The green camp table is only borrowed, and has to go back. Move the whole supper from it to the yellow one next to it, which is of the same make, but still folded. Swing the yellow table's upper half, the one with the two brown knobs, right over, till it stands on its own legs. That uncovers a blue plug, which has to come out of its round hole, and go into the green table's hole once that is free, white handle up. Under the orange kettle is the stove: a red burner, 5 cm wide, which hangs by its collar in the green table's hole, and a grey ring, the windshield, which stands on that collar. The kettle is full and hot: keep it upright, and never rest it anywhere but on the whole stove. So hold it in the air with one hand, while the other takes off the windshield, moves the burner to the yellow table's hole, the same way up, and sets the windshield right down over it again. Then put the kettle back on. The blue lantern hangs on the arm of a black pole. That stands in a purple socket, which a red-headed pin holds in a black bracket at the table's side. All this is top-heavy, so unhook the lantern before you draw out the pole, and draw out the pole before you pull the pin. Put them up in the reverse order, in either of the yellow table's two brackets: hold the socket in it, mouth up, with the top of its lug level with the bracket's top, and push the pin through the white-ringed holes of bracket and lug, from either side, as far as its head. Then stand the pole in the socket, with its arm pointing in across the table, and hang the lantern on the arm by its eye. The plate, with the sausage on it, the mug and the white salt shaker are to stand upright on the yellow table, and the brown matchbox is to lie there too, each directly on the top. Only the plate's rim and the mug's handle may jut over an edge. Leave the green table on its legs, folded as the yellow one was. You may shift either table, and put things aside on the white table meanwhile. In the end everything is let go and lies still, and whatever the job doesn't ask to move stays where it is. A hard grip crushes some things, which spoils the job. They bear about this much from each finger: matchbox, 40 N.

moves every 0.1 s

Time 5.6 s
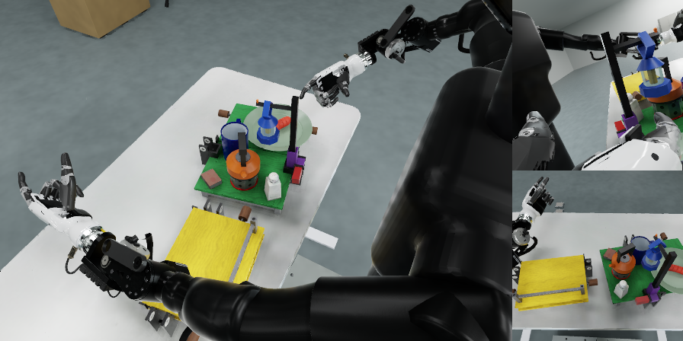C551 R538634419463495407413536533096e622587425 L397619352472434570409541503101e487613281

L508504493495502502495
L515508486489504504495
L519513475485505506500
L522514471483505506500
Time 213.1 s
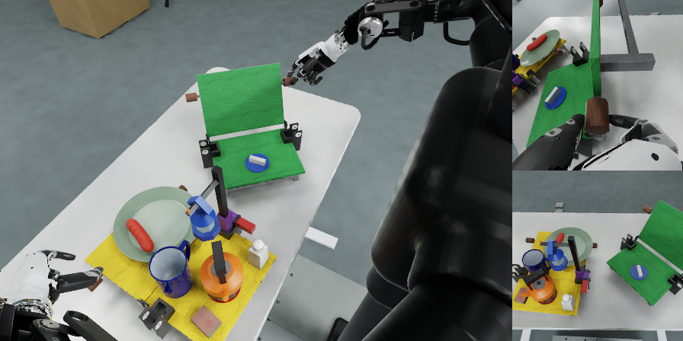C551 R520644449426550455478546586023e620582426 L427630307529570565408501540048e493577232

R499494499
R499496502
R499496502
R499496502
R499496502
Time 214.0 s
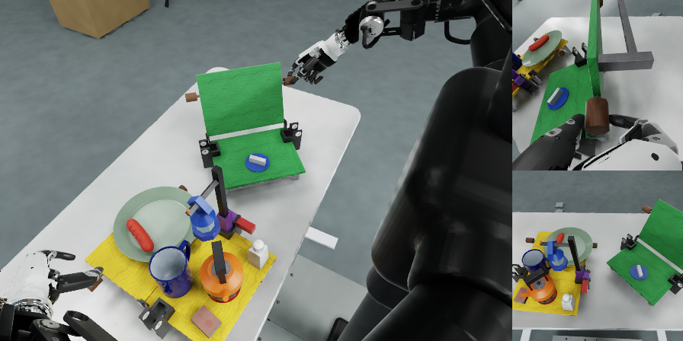C551 R520643449426549455478545586023e620582426 L427630307529570565408501540048e493577232

hold
hold
R502496492
R504493483498500499490
R508493473496499498490
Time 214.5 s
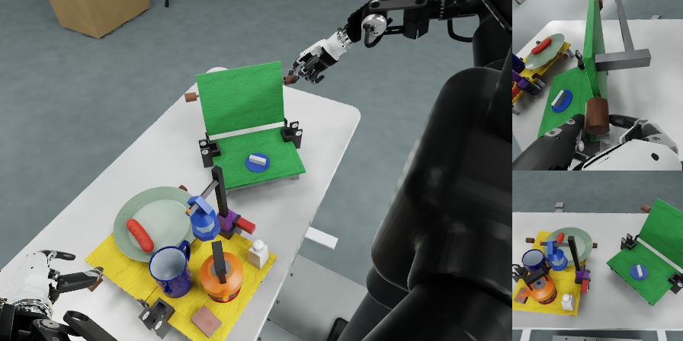C551 R521640445425548455479546586023e622580425 L427630307529570565408501540048e493577232

R510495467496499498490
R511498465495499498490
R511502465495499498490
R511507464495498497490
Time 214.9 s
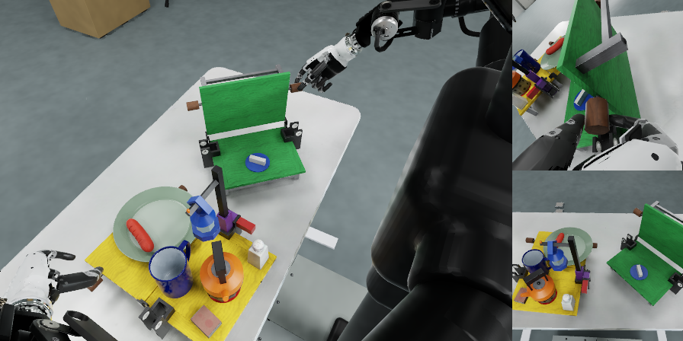C551 R524638433425547453480551583023e626575423 L427630307529570565408501540048e493577232

R511510464495498497490e504489497
R511514465495499498490e502491498
R507510467496498499490
R508517467495498498490
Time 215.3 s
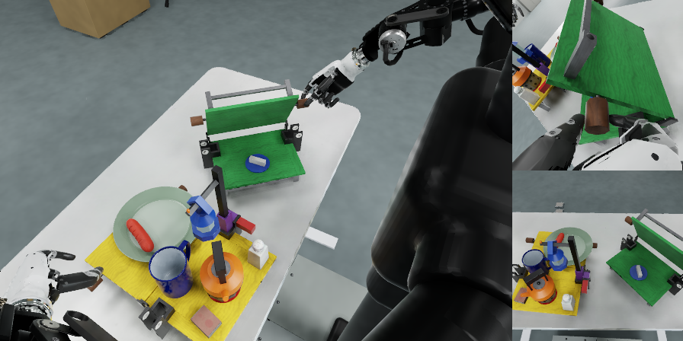C551 R527642421426545450480556581023e627573423 L427630307529570565408501540048e493577232

R509523467494498498490
R509528469494498498490
R509531472494499497490
R509534477494499496490
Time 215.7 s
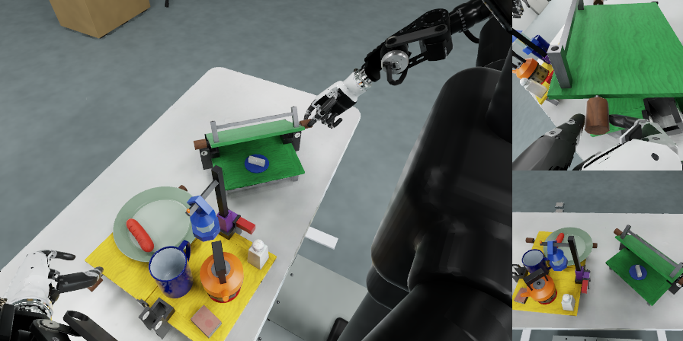C551 R529651411427543446479561576023e625577424 L427630307529570565408501540048e493577232

R508535481494500497490
R506531488495500497490
R505527492496500497490
R504522495497500498490
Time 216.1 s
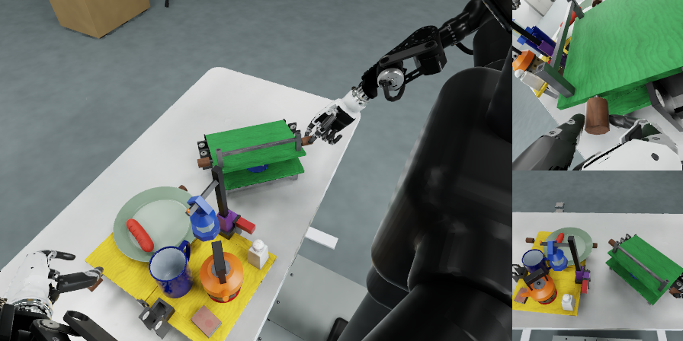C551 R530661407428541444480566573023e623583425 L427630307529570565408501540048e493577232

R505520496497500498490
R504513498498500498525
R504508498499500498525
R504505498499500498515
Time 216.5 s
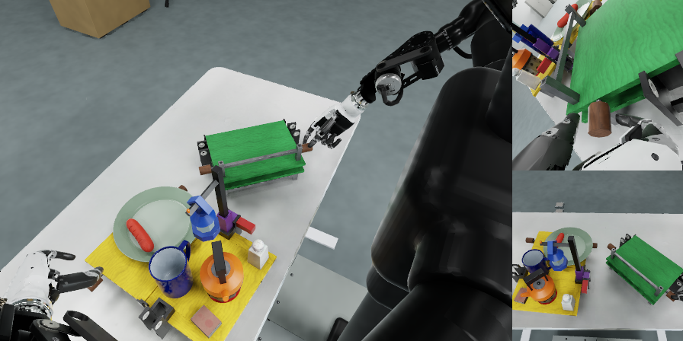C551 R530664407428540444481566572036e622585425 L427630307529570565408501540048e493577232

R504505496499500498505
R504505496
R505505495
R504504496
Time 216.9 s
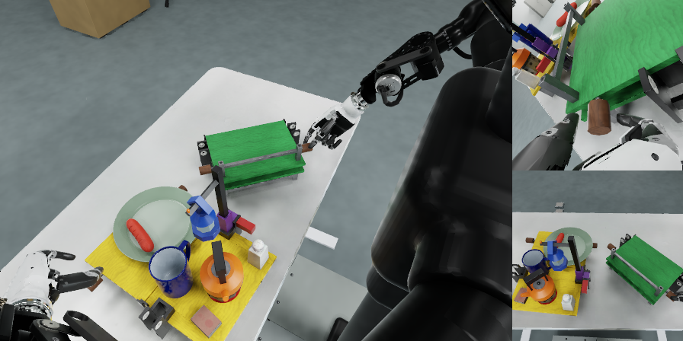C551 R531665407428541444482567572037e622585425 L427630307529570565408501540048e493577232

R502502498
R501501498
hold
hold
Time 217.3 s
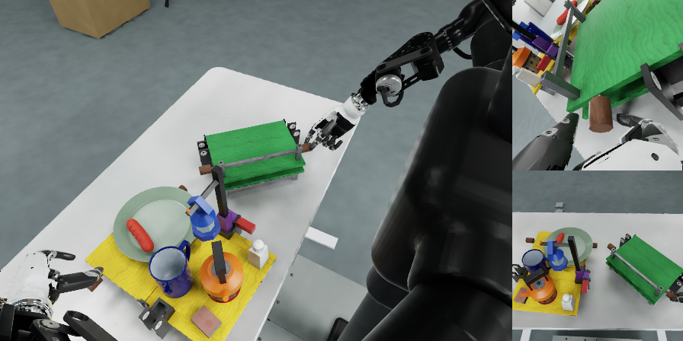C551 R531665406428541444482567572037e622584425 L427630307529570565408501540048e493577232

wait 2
R505495504
R510489508
R514482517
R515477522
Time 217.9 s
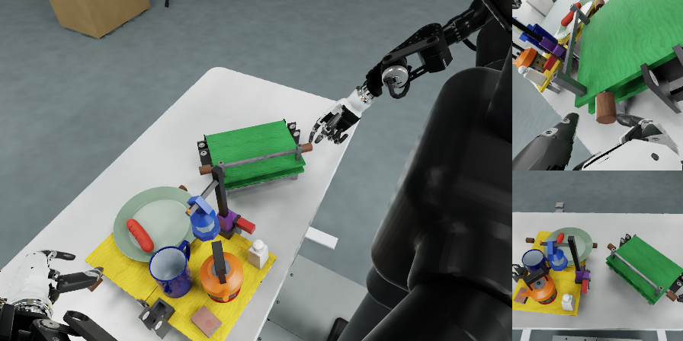C551 R535661409429540443482568571037e626579424 L427630307529570565408501540048e493577232

R511473531
R507471537
R505471539
R504472536
